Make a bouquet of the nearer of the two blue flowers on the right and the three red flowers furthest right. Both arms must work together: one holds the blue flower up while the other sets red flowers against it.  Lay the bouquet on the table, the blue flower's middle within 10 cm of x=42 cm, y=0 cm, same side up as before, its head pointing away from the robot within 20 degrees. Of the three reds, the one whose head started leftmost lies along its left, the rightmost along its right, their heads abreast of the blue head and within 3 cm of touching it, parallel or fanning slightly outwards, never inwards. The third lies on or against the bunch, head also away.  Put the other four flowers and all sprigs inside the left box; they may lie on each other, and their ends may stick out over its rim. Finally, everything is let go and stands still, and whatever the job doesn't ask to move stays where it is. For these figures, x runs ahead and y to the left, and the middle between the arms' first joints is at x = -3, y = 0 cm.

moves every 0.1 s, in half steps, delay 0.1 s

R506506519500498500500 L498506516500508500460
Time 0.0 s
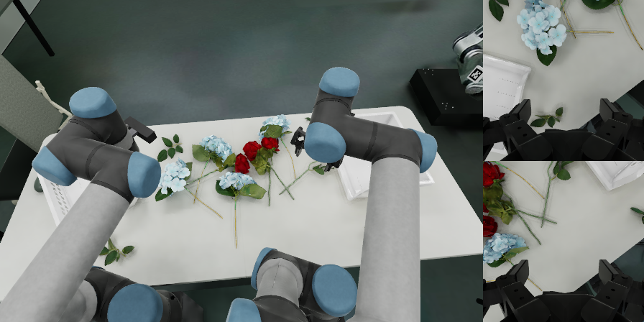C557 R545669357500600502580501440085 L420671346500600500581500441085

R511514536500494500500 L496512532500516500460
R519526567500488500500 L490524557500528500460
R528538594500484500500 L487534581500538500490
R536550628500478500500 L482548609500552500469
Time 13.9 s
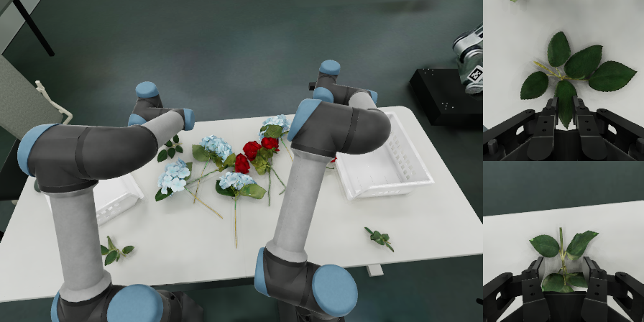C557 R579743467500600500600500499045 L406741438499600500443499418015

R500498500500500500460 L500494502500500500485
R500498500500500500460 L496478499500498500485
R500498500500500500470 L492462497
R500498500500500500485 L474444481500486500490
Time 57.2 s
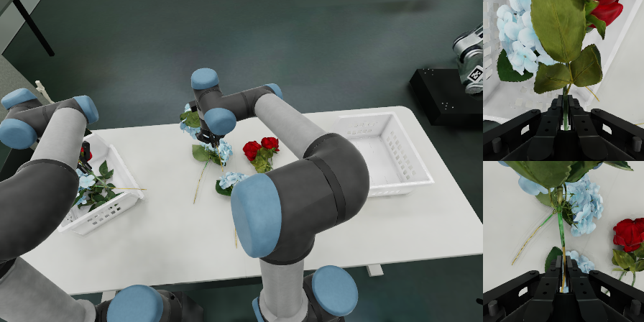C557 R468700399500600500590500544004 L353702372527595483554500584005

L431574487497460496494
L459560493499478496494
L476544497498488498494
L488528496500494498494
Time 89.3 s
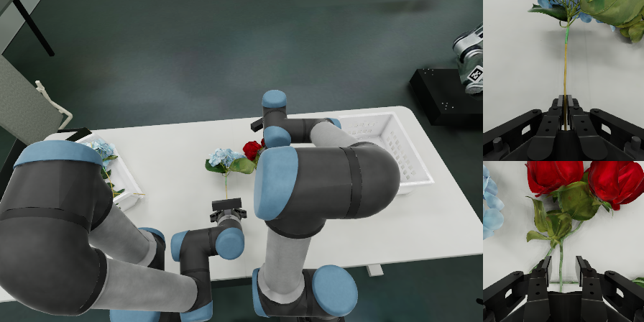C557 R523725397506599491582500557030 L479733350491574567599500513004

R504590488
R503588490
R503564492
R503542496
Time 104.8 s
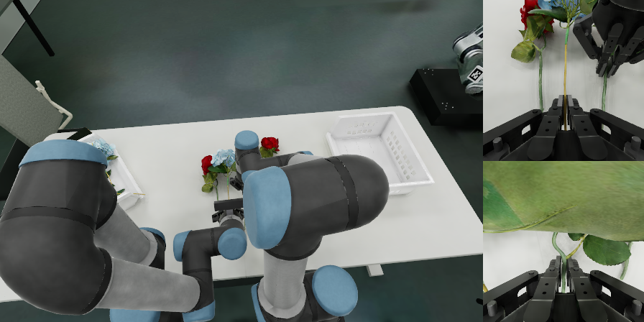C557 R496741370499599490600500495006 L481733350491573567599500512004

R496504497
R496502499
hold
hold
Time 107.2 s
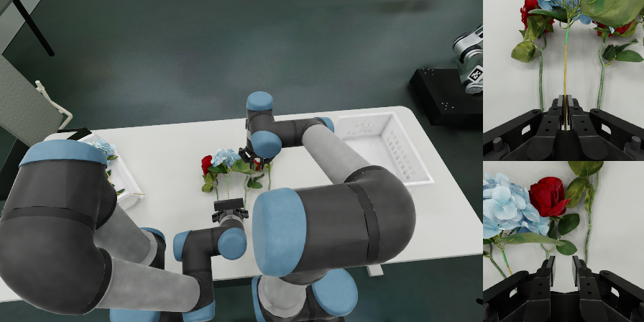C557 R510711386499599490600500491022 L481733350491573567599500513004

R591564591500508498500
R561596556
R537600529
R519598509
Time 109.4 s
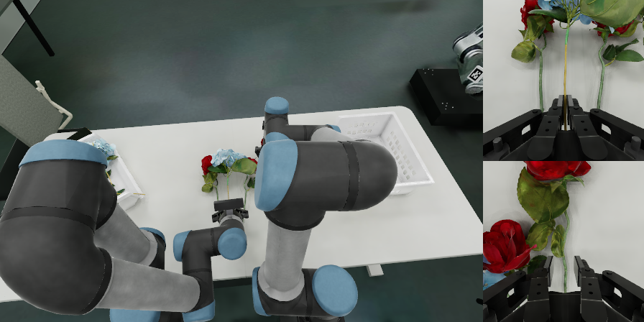C557 R521733396499599490599500486031 L481733350491573567599500513004

R497586490
R497564492
R499542494
R499524496
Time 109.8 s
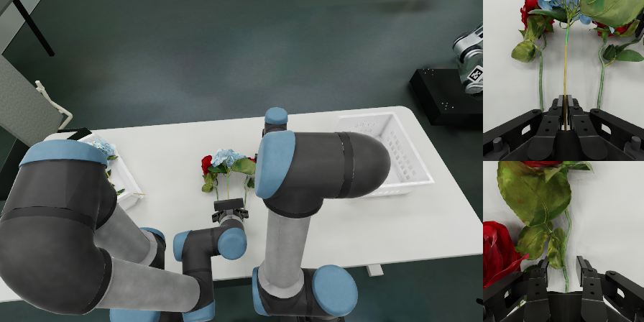C557 R521742394498599490599500486031 L481733350491573567599500513004

R498512498
R498506500
hold
hold
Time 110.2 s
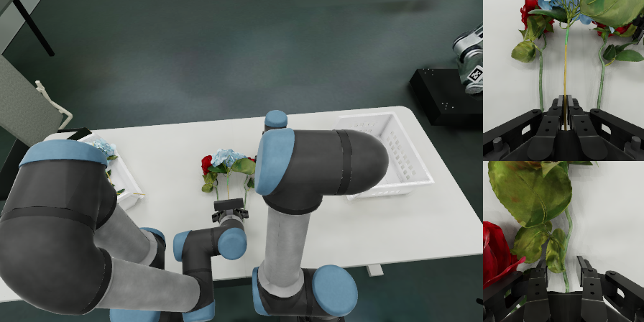C557 R521744394498599490599500486031 L481733350491573567599500513004

hold
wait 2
R500498500500500500469
R500498500500500498469
R500498500500500498469
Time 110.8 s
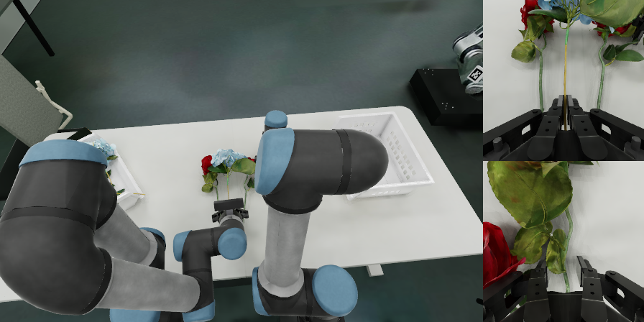C557 R521744394498599490599500486031 L481733350491573567599500513004

hold
R500498500500500500476
R500496500500500500491
R500496500500500500493
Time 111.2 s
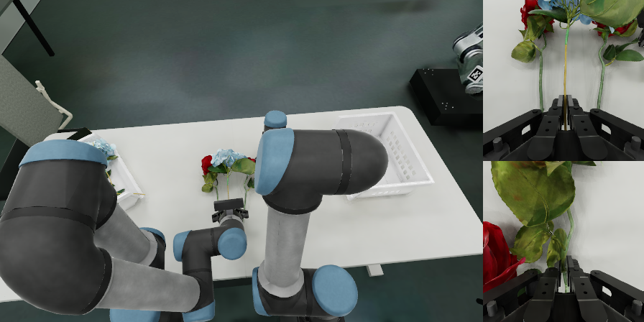C557 R521744394499599490599500486007 L481733350491573567599500513004

R500496502500500500493
R500496502500500500493
hold
hold
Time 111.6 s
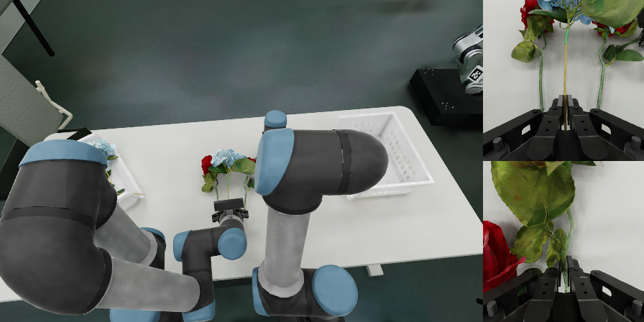C557 R521744394499599489599500486007 L481733350491573567599500513004

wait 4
R500482500 L502500500
R498462498
R479436487506500499493
R461418475510500499493
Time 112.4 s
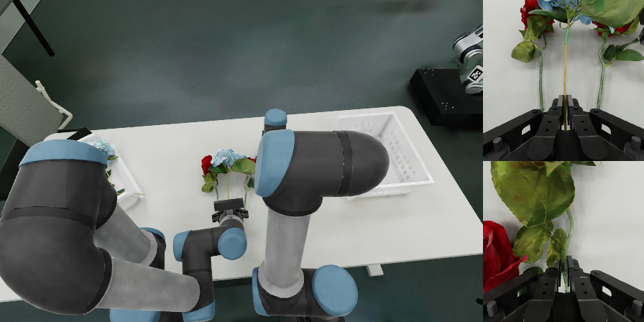C557 R521741394499599490599500486007 L481733350491573567599500513004

R424420448521500497493
R393428425529502496493
R379448404531502496493
R377464389531502496493
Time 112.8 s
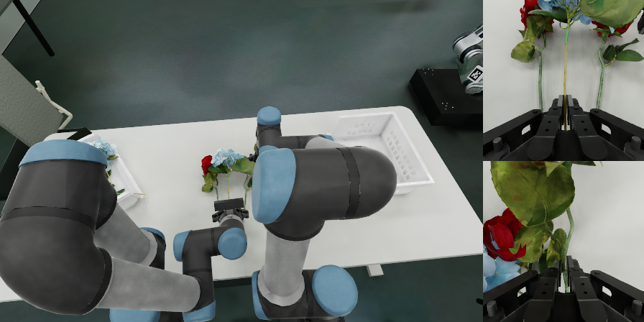C557 R511731388500600499599500485007 L481733350491573567599500513004

R402490386523502497493
R424510385514502498493
R443526410508502499493
R454536435
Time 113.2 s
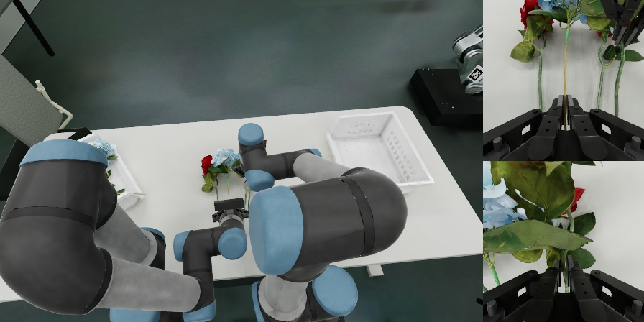C557 R499730375501600508599500484007 L481733350491573567599500513004

R469532460
R481524477
R490518487
R497512492
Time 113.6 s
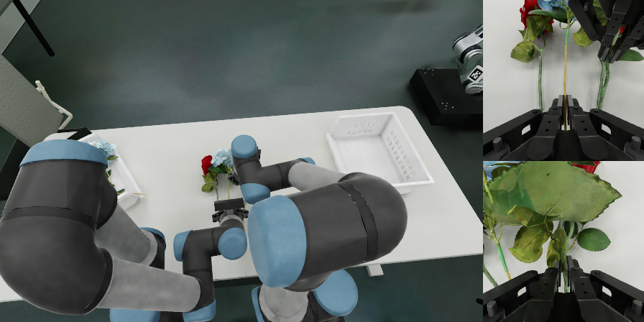C557 R495732371501600509599500484007 L481733350491573567599500513004

R499510494
R501508494
R503506496
R502504498
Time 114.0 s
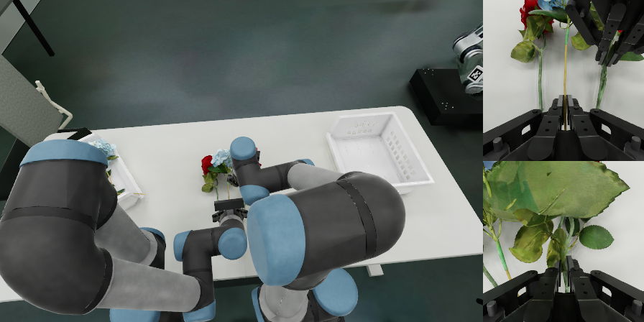C557 R495733370501600509599500484007 L481733350491573567599500513004

hold
hold
hold
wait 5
R500498502500500500517
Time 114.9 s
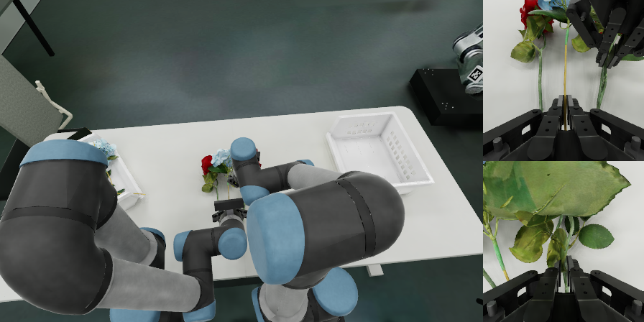C557 R495734370502600509599500484007 L481733350491573567599500513004

R500496502500500500517
R500496502500500500517
R500496502500500500517
R500478502500500500514 L492504499
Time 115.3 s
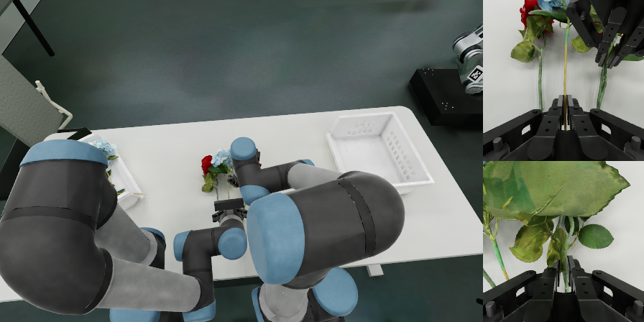C557 R495734370502600508599500484023 L481733350491573567599500513004

R500462500 L486506498
R504430501 L482514498492500499496
R508406501 L482522498486500498496
R533380506 L486528498480500497496
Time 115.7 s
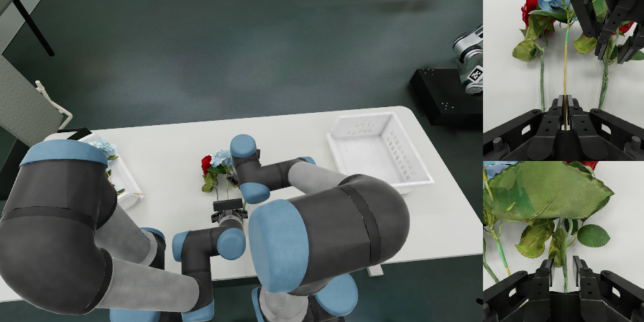C557 R496728370502600508599500484023 L480734350491574566599500512004

R559362510498500500500 L490532499476500497496
R603372517496500501500 L494526499480500497496
R636386522494500501500 L498518500486500498496
R666408526494500501500 L500510500492500499496
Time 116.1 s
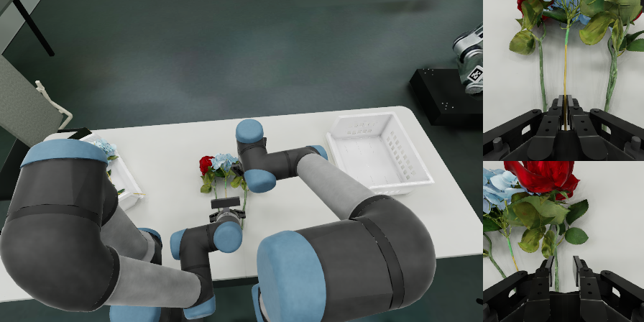C557 R504713372502600507599499484023 L478737350492580559599500512004

R684426530492500503500 L502504500
R690440531492500503500
R690448531492500503500
R674456527492500501500
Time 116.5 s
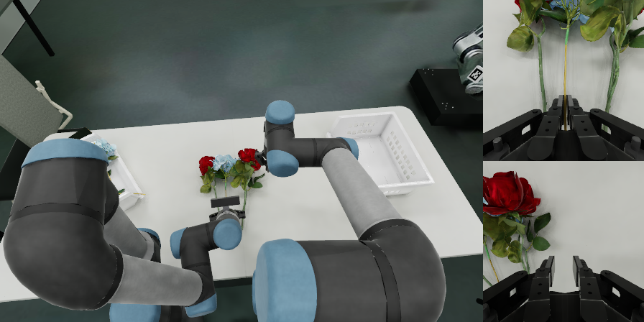C557 R526704376501600504599500484023 L478738350492581558599500512004

R658462525494500501500
R631470519
R607476516496500501500
R571484511
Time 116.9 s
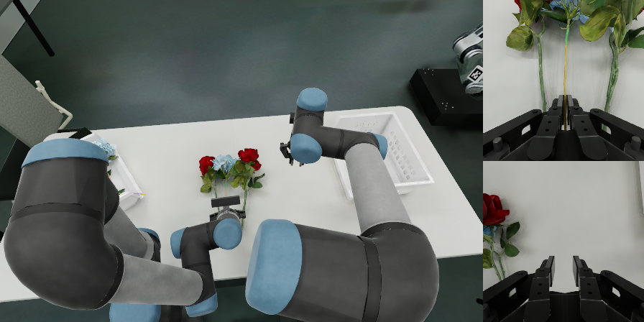C557 R544700379500600501599500484023 L479738350492581558599500512004

R543490508
R524496505
R512500504
R506502501
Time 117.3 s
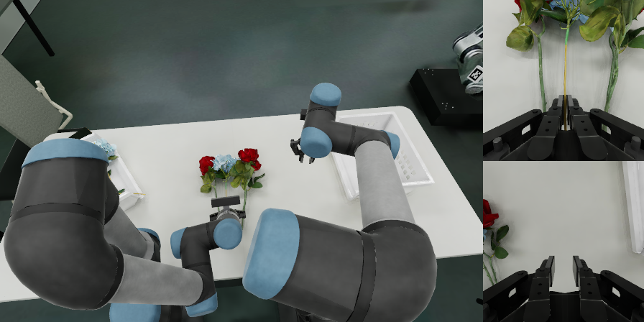C557 R550698380500600500599500484023 L479738350492581558599500512004

hold
hold
hold
hold
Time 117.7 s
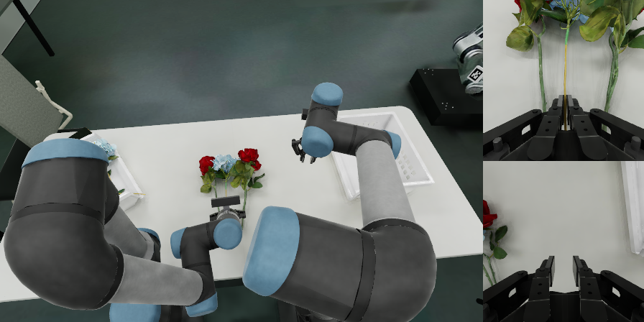C557 R550698380500600500599500484023 L479738350492581558599500512004

hold
L500500500500500500522
L500500500500500500522
L500500500500500500522
L500500500500500500522
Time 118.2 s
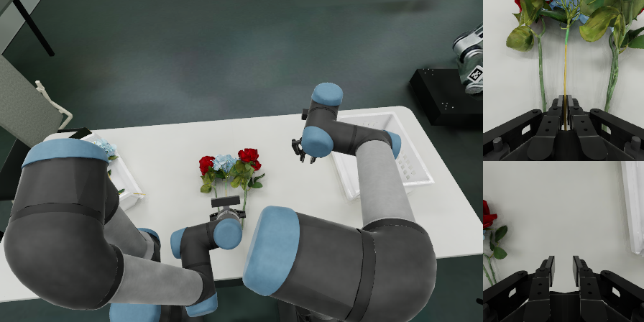C557 R550698380500600500599500484023 L479738350492581558599500513011

L500482498496500499515
L501464494492500499500
L497434490486500498500
L494406485480500497500
